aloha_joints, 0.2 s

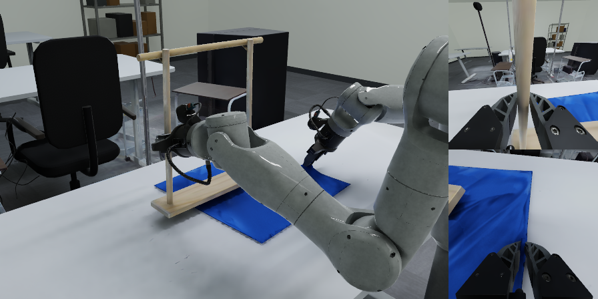R joints -59 -44 41 -105 95 43 -53, 486 -170 27, 54 8 -84, 14 -99 -1, 9. L joints 79 -81 -101 -106 3 43 -20, 587 289 191, 95 -6 -30, -8 -100 -4, 15. Camera -183 811 552, 67 -63 -38, -68 -73 0
[1.379, -1.413, -1.770, -1.844, 0.044, 0.746, -0.353, 0.20, -1.024, -0.767, 0.714, -1.835, 1.664, 0.750, -0.929, 0.12]

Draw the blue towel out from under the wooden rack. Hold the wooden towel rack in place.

[1.379, -1.413, -1.771, -1.844, 0.044, 0.746, -0.353, 0.00, -1.054, -0.608, 0.749, -1.822, 1.621, 0.749, -0.744, 0.00]
